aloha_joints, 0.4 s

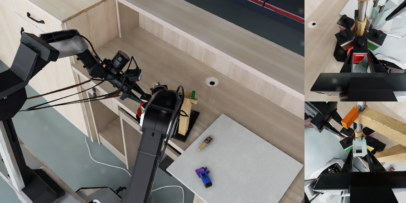R joints 23 128 -56 -40 19 -19, 438 -82 174, 52 62 -58, 76 -64 0, 34. L joints -24 142 -81 -23 -33 31, 459 26 137, 30 -77 -57, -93 -37 2, 34. Camera -151 -547 1073, 50 43 -75, 65 -76 0
[-0.420, 2.480, -1.410, -0.395, -0.582, 0.539, 0.32, 0.409, 2.235, -0.977, -0.694, 0.335, -0.334, 0.32]

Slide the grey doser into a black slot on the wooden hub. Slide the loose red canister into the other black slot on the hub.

[-0.420, 2.480, -1.410, -0.395, -0.582, 0.539, 0.00, 0.412, 2.256, -0.998, -0.694, 0.333, -0.333, 0.00]
